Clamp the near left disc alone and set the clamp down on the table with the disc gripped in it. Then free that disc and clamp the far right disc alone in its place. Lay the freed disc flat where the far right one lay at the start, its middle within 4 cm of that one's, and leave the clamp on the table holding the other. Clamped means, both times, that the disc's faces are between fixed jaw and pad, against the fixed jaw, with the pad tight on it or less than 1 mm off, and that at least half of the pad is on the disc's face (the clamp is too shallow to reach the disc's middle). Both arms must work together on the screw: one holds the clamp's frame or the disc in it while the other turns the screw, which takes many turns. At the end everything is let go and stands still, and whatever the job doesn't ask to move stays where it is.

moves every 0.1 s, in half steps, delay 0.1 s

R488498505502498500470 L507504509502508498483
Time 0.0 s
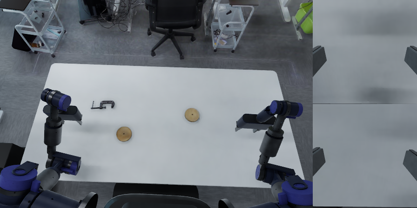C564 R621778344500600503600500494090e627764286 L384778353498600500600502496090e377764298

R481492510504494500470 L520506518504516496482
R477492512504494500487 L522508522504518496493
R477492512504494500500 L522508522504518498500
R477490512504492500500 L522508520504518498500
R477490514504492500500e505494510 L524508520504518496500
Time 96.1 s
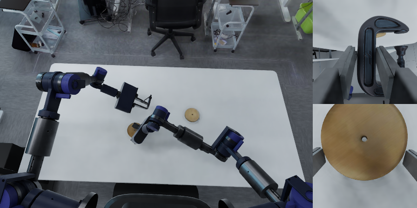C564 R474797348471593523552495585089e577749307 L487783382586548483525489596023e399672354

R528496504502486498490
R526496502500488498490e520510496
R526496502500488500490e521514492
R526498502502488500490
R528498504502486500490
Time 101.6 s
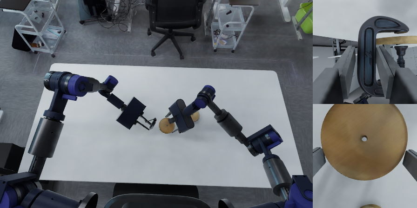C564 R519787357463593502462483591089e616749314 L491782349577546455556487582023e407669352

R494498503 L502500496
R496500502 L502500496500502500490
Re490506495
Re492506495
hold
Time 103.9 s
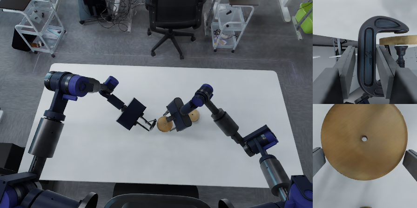C564 R516787358463593503462482591089e611749314 L491782348576546454557487581023e408669352

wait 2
R496500502
R492500503
R490498503
R492498505
R492498505
R490500505
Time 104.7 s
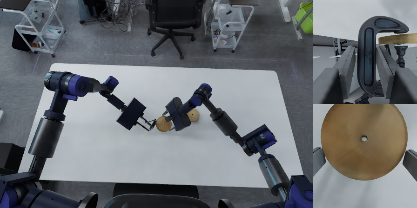C564 R514787359463593502462483591089e609749314 L491782348576546454557487581023e408669352

R490498505
R490498505
R490498505e482504496
R490498505e479506494
R486498505
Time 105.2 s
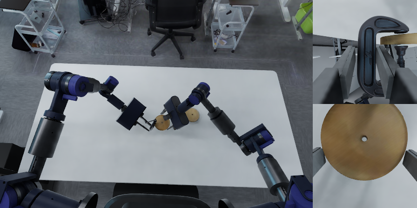C564 R512786361463593503462482591089e606748315 L491782348576546454557487581023e408669352

R483500508
R481498510
R481496510
R487498507
R486498505
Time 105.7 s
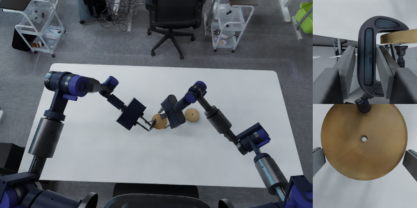C564 R508786362463593502462483591089e602748315 L491783348576546454557487581023e408669352

R487498507e476502496
R487498507e473502494
R490500503
R492500503
R490498505
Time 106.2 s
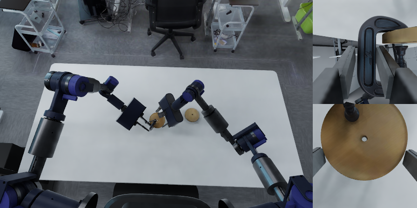C564 R505786364463593502462483591089e598747315 L491783348576546454557487581023e408669352

R490498503
R490498505
R492500505
R492498503e481504494
R492498503e479504492
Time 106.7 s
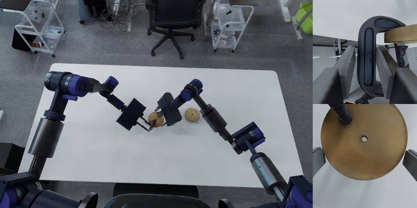C564 R503785365463593502462482591089e596746315 L491783348576546454557487581023e408669352

R490500501
R494500501
R494498501
R494498503
R494500503
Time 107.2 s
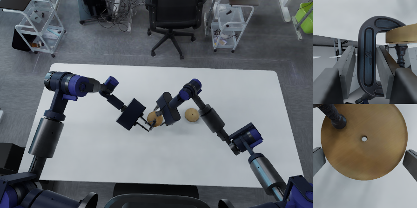C564 R502786366463593502462483591089e593747314 L491783348576546454557487581023e408669352

R494500501
R496498500e485504491
R494498503e483504491
R492500501
R494500501
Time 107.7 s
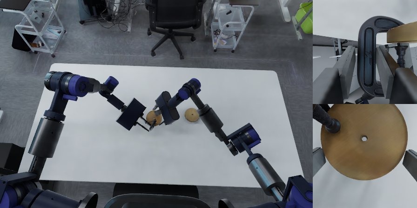C564 R500785367463593503462482591089e591747314 L491783348576546454557487581023e408669352

R496500500
R496500500
R496500500
hold
Re490502495
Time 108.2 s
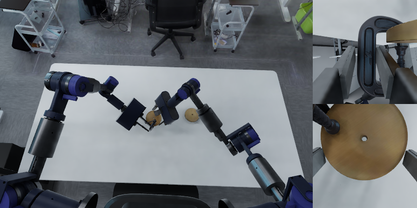C564 R500786367463593502462483591089e590747314 L491783348576546454557487581023e408669352

Re490502495
hold
hold
hold
R504498502500498500514
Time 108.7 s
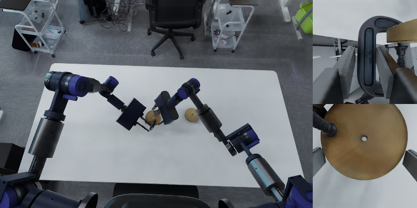C564 R499785367463593503462482591089e589747313 L491783348576546454557487581023e408669352

R508498503
R510492503
R510488503
R510480501
R506476497
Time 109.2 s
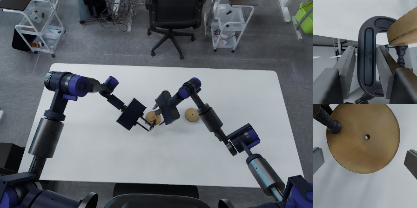C564 R501784367463593502461483591092e589746314 L491783348576546454557487581023e408669352

R504472498e488498497
R504472498e484498497
R504472498
R502472496
R502472496
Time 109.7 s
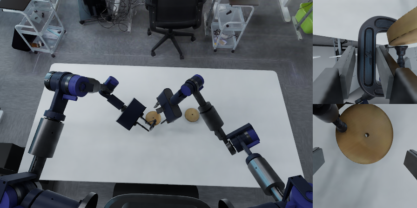C564 R502777366463593502461483591092e588745314 L491783348576546454557487581023e408669352

R502472498
R502472498
R502470496e482496498
R502472496e480496496
R498484496
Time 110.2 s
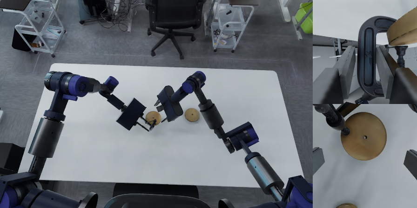C564 R503769365463593502462483591092e586743316 L491783348576546454557487581023e408669352

R500484498
R502476498
R502470498
R502470496
R502472496e480494498
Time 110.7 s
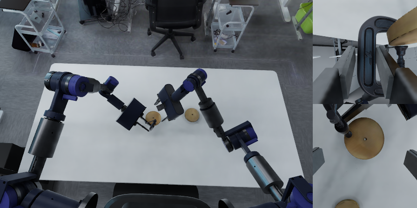C564 R503763364463593502461483591092e584742317 L491783348576546454557487581023e408669352

R502484498e479500494
R499486494500506500460
R501480492500512502460
R501484488498518504477
R503494488498522502494
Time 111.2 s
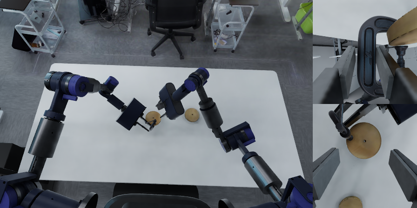C564 R503757363462592504467482593055e581741315 L491783348576546454557487581023e408669352

R503498488498522502500
R503498488498522504500e486520473
R503500486498526504500e485526467
R502502482498532504500
R502504480498532504500
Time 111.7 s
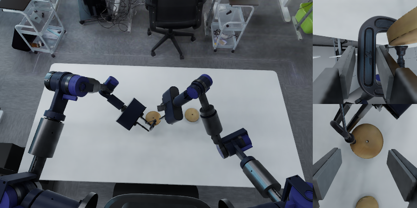C564 R504757359461591512490483598052e579746310 L491783348576546454557487581023e408669352

R502504482498532504500
R503502490498520502500
R503502490498516502500
R503502488500522504500
R501502488500522504500
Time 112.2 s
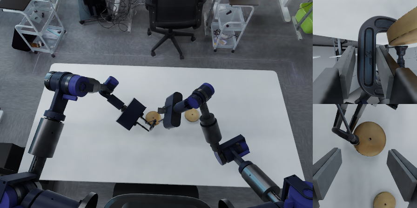C564 R505757356462590520514485598052e577751303 L491783348576546454557487581023e408669352

R501502490498520502500e505510492
R503500490498518502500e508506495
R503500492500516502500
R503502494500516502500
R503502492498514502500
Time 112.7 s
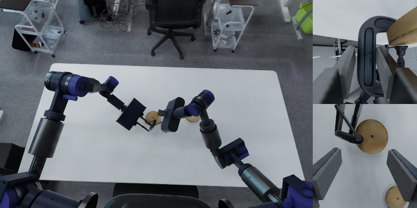C564 R505757353463589526531486594052e577753300 L491783348576546454557487581023e408669352

R501500492498512502500
R501500494500512502500
R502502496500512502500e510502501
R502502496498510502500e513502507
R504502496500508500500
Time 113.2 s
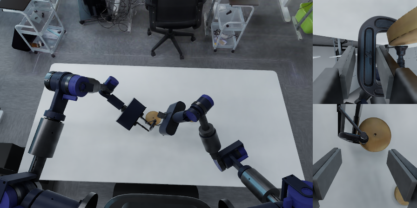C564 R505758350464589528541488590052e576755297 L491783348576546454557487581023e408669352

R504500498500508500500
R502500498500508500500
R502500496500508502500
R502500496500508502500e508500503
R502502496498508500500e509498507
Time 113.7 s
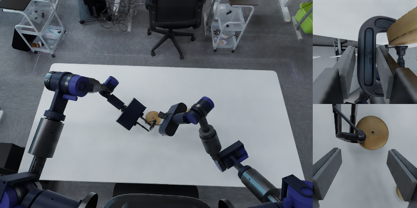C564 R505757350466589531548488587052e577756297 L491783348576546454557487581023e408669352

R502500498500508500500
R502500498500510502500
R502500498500510502500
R502500496498508500500
Re507498507
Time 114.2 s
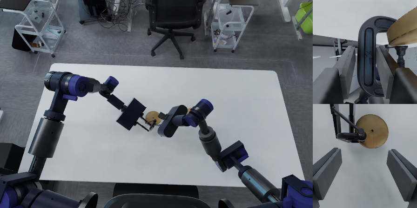C564 R506757349467588533555489583052e577756297 L491783348576546454557487581023e408669352

Re511498509
hold
hold
hold
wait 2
R490504497500500500460
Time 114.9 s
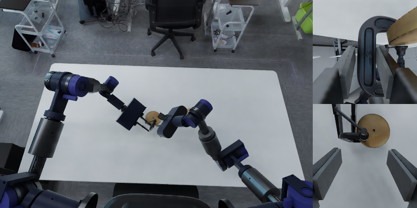C564 R505757348468589533556489582052e578755298 L491783348576546454557487581023e408669352

R478506496502500500460
R473504494502500500467
R471504494500500500484
R478504496e501494510
R484510497e509498511
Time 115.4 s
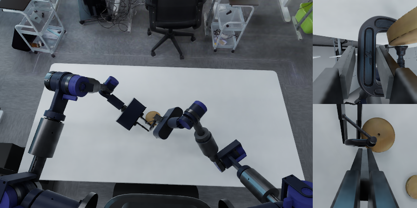C564 R500759347468589533556489582000e575755297 L491783348576546454557487581023e408669352

R486516499
R490524501
R496528504
R500528504
R500528504e522508500
